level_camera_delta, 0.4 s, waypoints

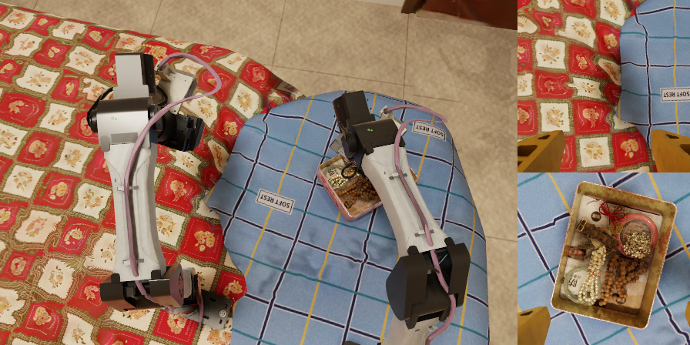R 235 887 402, 30 91 28, 72 -3 -70, 93. L -153 747 411, 17 88 45, 94 -1 -34, 58. Camera 1070, 0 92 39, 100 0 0

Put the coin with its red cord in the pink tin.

R496491486502503500501 L500500500500500500499
